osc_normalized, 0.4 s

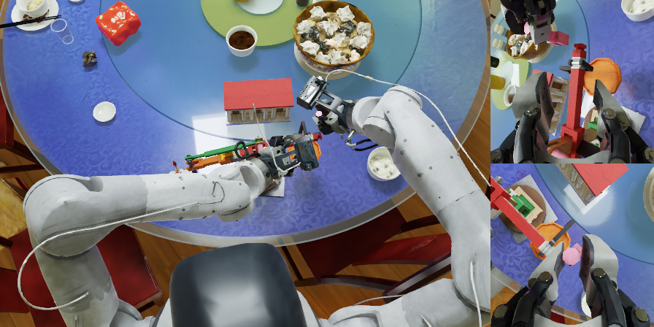R 513 -192 283, 43 43 -79, 81 -57 14, 16. L 437 -139 271, 62 -66 -43, -76 -35 -55, 45. Camera 58 -22 1139, 36 1 -93, 1 -100 -1

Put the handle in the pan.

[-0.090, 0.001, -0.001, 0.000, 0.000, 0.000, 1.00, 0.000, 0.000, 0.000, 0.000, 0.000, 0.000, 0.28]
